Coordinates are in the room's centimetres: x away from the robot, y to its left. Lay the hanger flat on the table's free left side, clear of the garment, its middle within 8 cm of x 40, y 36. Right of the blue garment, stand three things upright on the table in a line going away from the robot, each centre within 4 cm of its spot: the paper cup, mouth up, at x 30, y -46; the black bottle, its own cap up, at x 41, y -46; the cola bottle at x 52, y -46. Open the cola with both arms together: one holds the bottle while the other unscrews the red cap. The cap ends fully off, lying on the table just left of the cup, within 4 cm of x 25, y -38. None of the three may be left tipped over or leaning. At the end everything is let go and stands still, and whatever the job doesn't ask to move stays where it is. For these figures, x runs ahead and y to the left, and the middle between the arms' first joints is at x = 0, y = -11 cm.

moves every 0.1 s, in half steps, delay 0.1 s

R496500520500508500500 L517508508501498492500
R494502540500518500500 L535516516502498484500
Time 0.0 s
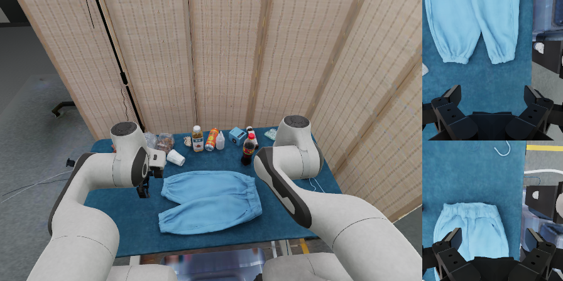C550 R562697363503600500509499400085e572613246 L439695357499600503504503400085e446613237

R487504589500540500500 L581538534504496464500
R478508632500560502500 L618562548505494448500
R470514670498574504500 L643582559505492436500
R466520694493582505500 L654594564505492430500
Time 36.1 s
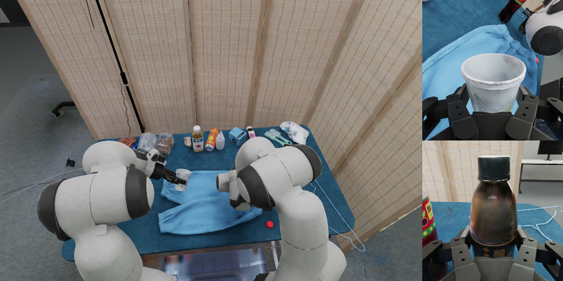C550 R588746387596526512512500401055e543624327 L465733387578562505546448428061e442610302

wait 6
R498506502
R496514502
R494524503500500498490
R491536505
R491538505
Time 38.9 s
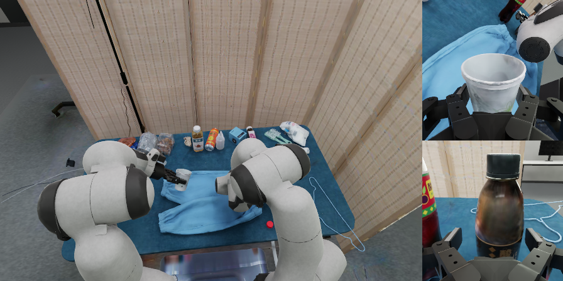C550 R587753389596524512513500401085e540629332 L465733387578562505546448428061e442610302

R492460495492502503500 L534500485506504499490
R483410494483502508500 L580502468515508493490
R475368493474504513500 L618502452525512491490
R471330491466502519500 L649500437531514489490
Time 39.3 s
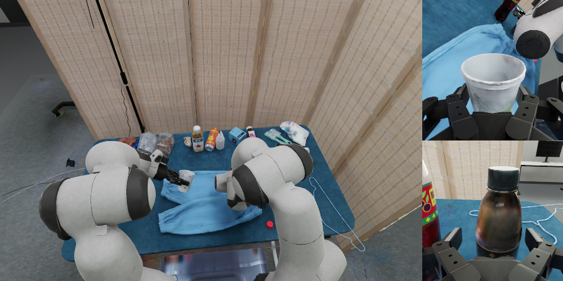C550 R586748389596525509510497401085e542626328 L472734385579561503543449425061e443610302

R473310487462502522500 L662498428535514488490
R500318482450492535500 L663494424537514488490
R526336479439484546500 L659494424539514488490
R563382476434476558500 L656494428539514488490
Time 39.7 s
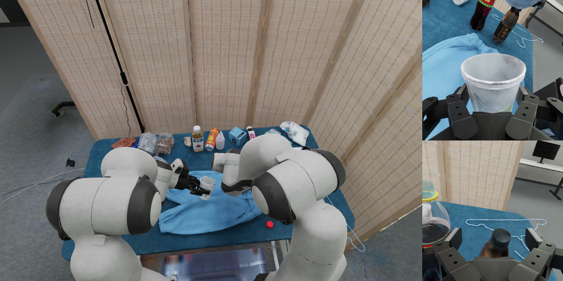C550 R581723390594535502510478403085e552614313 L497735375584555505532458415061e448609298

R589420475431470563500 L656496432537514488490
R605464477433462567500 L657498440537514490490
R609490479437458570500 L658502448535514492490
R607508479438454570500 L661508458533512491490
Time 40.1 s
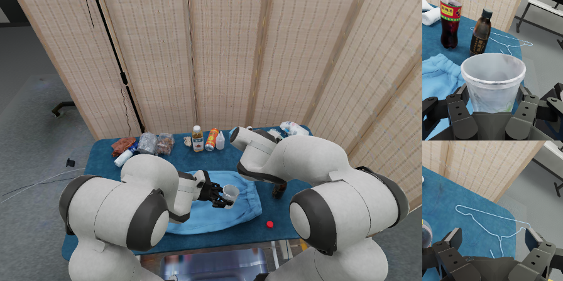C550 R593709389579561495531453417085e568606295 L523735364588547506522472406061e454608295

R603516478442450570500 L664516469531510491490
R601528478449446569460 L670522485529508493490
R603536478453442570460 L675528498527508495490
R607550475461438570460 L680532510522506496490
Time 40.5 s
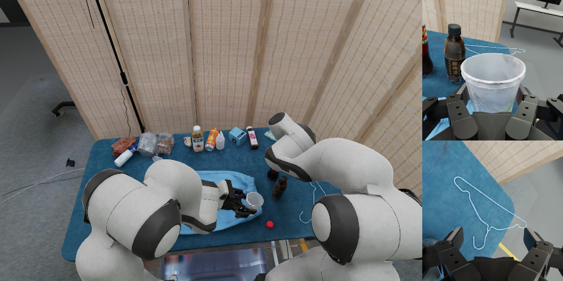C550 R610711386556582487564448443076e576605288 L549734356591541506514485402061e461610297

R611560473465434569469 L683536519521506496490
R614574471475434566478 L672552526519504496490
R586562483487448547488 L620548528514500497490
R584570483492450541500 L611562532512498499490
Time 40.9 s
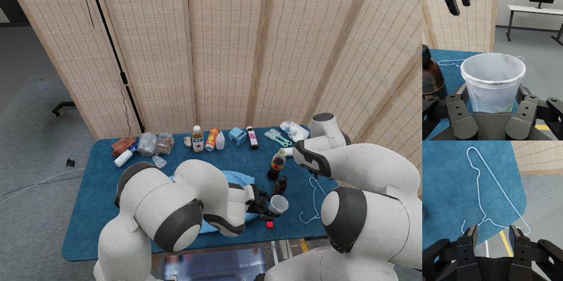C550 R626719380527595483591469473042e581606288 L574736354592538505508493401061e473616303

R561556492495460530500 L571550531508498501490
R568568487497456532500 L563568529508498501490
R564560488499462526500 L542554524506496501490
R578570482501460530500 L544576523506496501490
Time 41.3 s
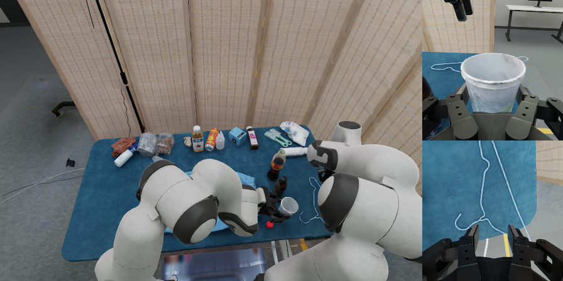C550 R634728376511598483599488493040e581607294 L585743356593537505507496400061e481623309

R574562482502464524500 L534558520506496501490
R589580477503458526500 L530568519506496499490
R574566482502466516500 L520548518504496498490
R587586475502460520500 L518558518
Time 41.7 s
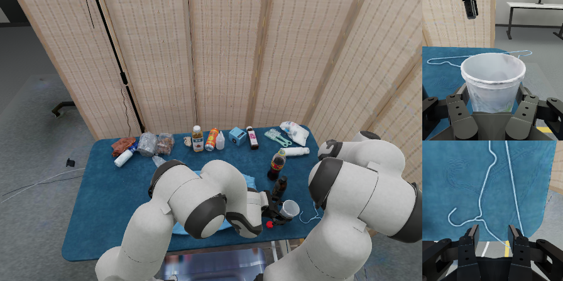C550 R642737373496599486599505509040e580609306 L588752356592538506507497400061e486629314

R581606478507462513500 L514554518504496496490
R578626480513462507500 L514552518504496496490
R564632482517472494500 L512542517504496496490
R548628487520478484500 L510532519504496496490
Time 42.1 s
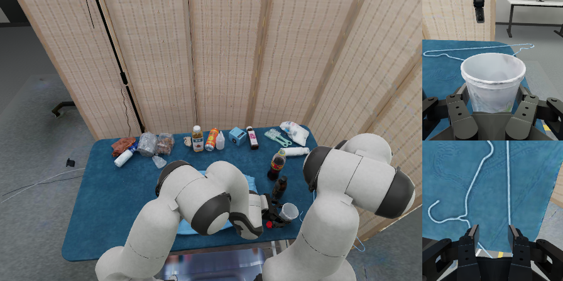C550 R651751370490599490596513524040e583615319 L589759356592539506508497400061e488634317

R531598491518486482500 L510520519504496496490
R517570492516490482500 L508514519504496496490
R513536493511492487500 L508508519504496496490
R515512493507492491500 L506506519504496496490
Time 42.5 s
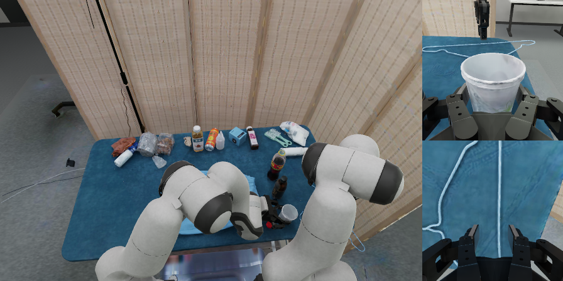C550 R654767369496600497595504530040e586621328 L589762356592539506508497400061e490636318

R515500493505494494500 L506504519504498496490
R517496492505494494500 L506504517504498496490
R515496491505496494500 L506504517504498496490
R515496493505496494500 L505504513504498496490
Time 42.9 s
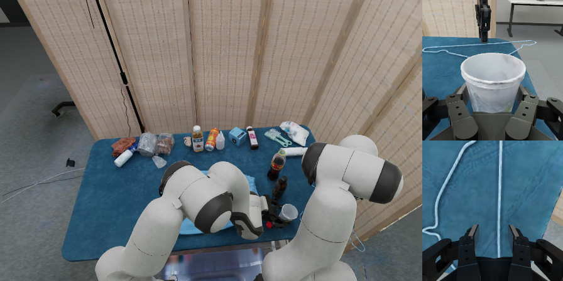C550 R654768369498600498595503531040e587622328 L590762357592538506508497400061e490636319

R509496493 L503504508
R503496494 L504504504
R498496496
R496496500
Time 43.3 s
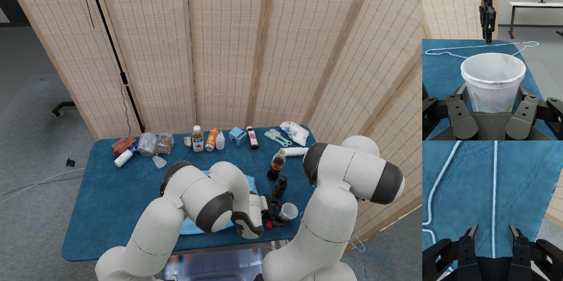C550 R656768368500600499595500532040e587622328 L590763358593537507508499400061e490637319

R496496502
R498496502
hold
hold
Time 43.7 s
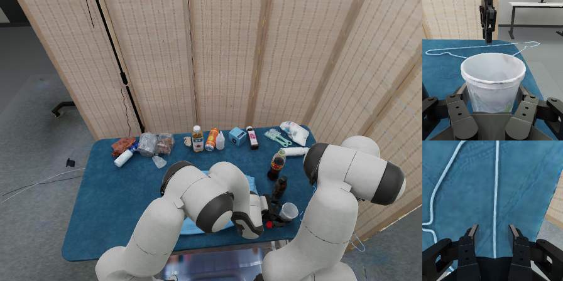C550 R656767369500600500595500533040e587622328 L591763358593537508509499400061e490637319

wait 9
R500508498
R502514498
R502518498
R504522498
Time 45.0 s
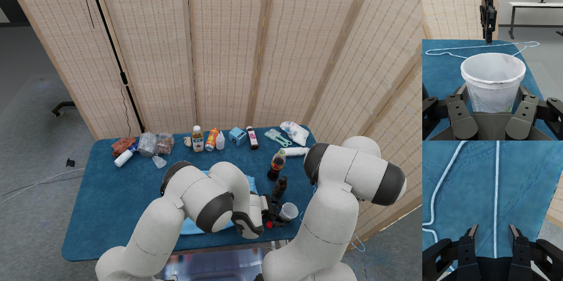C550 R655767368499600501595500532040e587622327 L591763358593537508509499400061e490637319

R506526499
R508526499
R510528501
R510528503
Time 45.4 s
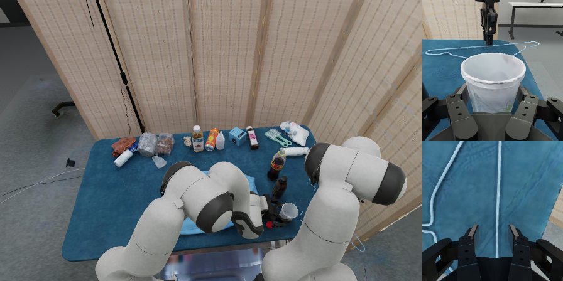C550 R655770368499600501595501532040e588622328 L591763358593537508509499400061e490637319

R510528503
R512528505
R512528505
R513528507
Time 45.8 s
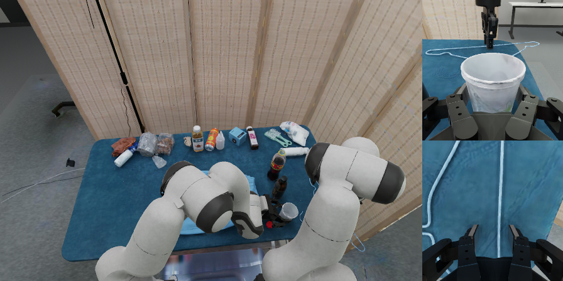C550 R654772367499600501595501532040e589623329 L591763358593537508509499400061e490637319

R513528507
R513530507
R500500500500500500500 L500500500
hold
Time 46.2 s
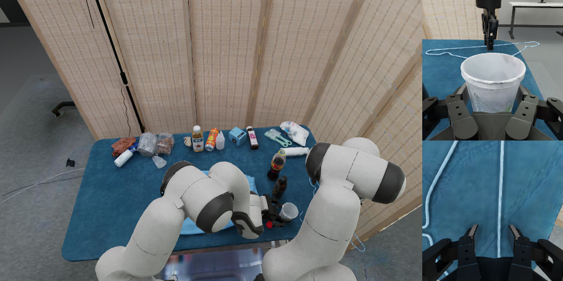C550 R654773367499600501595501532040e590624330 L591763358593537508509499400061e490637319

hold
hold
R500500500500500500460 L500500500500500500524
R500500500500500500460 L500500500500500500524
R498502500500500500464 L500500500500500500524
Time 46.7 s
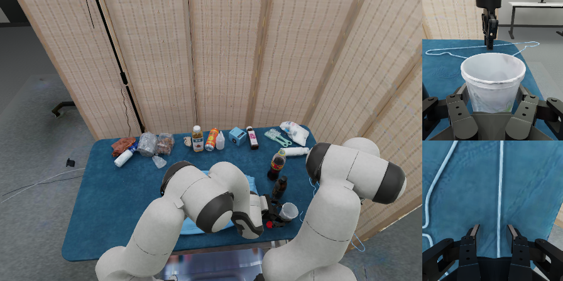C550 R655773367499600502595501532032e590624329 L590763358593537508509499400064e490637319

R498502498498500500473 L502496500500500500517
R496502498498500500483 L504490502500500498508
R498504498498500500493 L504486504
R498504498 L502486502
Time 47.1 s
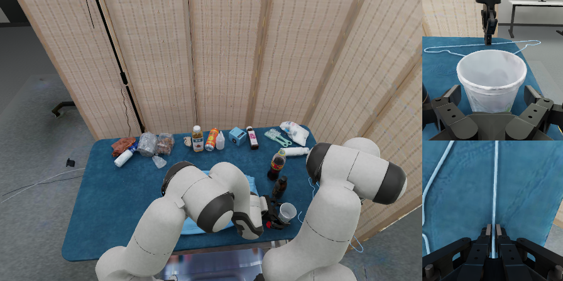C550 R655772367499600502595500532005e590624329 L590764358592537507509499400085e491638320

R498504498 L500488500
R498504498 L498490500
R498504498 L498492498
R498504498 L498492498
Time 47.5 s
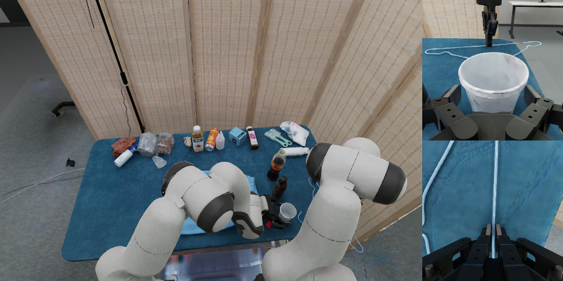C550 R655772367499600502595500532005e590624329 L591764359593537508509499400085e491638320

R498504498 L498492498
L496494498
R498478498 L478488496
R498454498 L460482494
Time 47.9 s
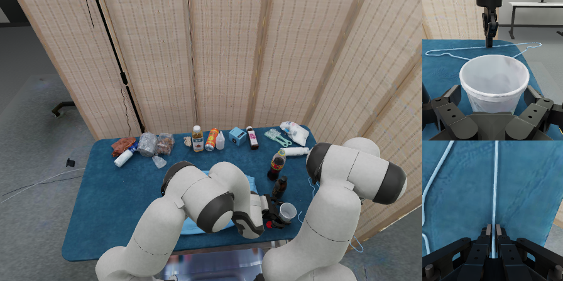C550 R655772367499600502595500532005e590623329 L591763359593537508509499400085e490637319

R498426498 L441472492
R496400500 L425462490
R496382504 L417456487
R492398503506502505496 L429460487
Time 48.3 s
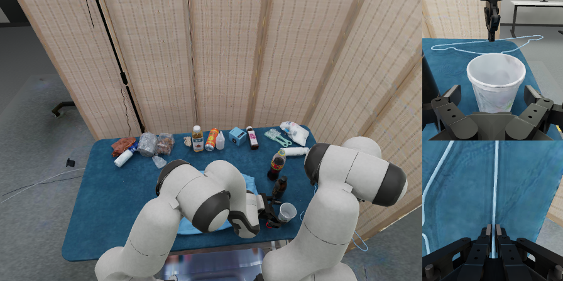C550 R656766367501600498594500533005e587620326 L585760359592538509510499401085e487634318

R490398503508504505496 L429456487498502500500
R488396503506506505496 L427452486496502504500
R489390505504506504496 L423448486494502503500
R489406505504506504496 L435456487494502503500
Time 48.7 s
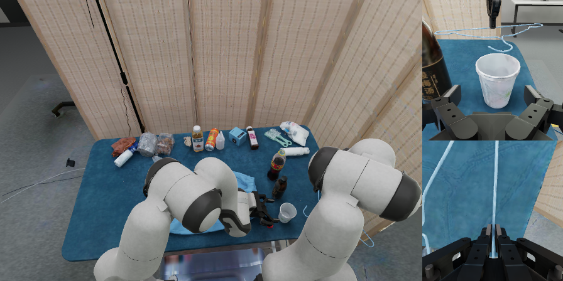C550 R656753368500600499595500533005e585614315 L575755359592539510511499401085e481627315

R488388517506510503496 L418442492491500511500
R491366527506514503496 L402428496486498517500
R491346547504518502496 L383410500484496522500
R494332562506522503496 L373396505483494526500
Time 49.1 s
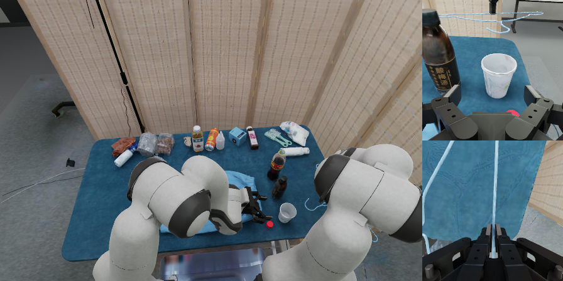C550 R654739370500600499596500529005e583609304 L564748360589544508511496401085e474619309

R496332574506528503496 L367390502481492526500
R498338578504530500496 L367390500481492528500
R499364568502528500496 L386408494484492522500
R500390558500524500496 L404428492488492519500
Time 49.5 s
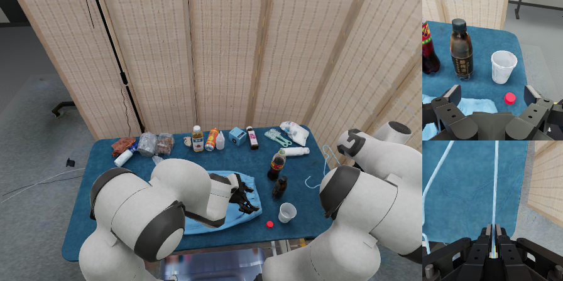C550 R653717381499600502599501517005e582607296 L547733363582556507516489402085e461610295

R502428534498516500496 L437458485491496513500
R507456515498510500496 L463484484493498507500
R510476503498506500496 L481500486495500506500
R512484497 L489508491
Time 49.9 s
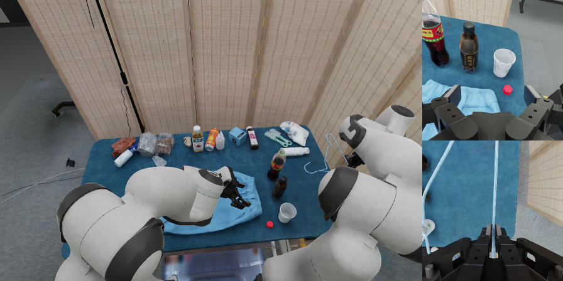C550 R651707387499600502599501510005e582607296 L539725362579560507519487403085e454606284

R512484497 L490510495
R512484497 L492508495
R512484499 L494504497
R510488499 L496502500
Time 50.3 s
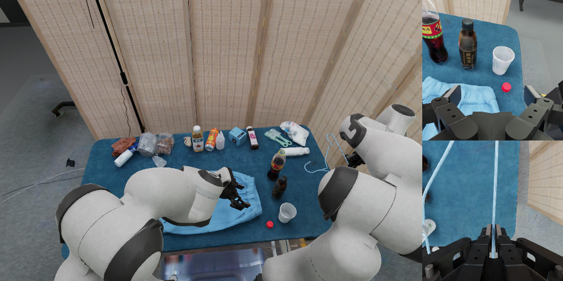C550 R652706387499600502600501509005e582607296 L538725361578562507519486403085e453606284

R508494497
R504500496
hold
hold
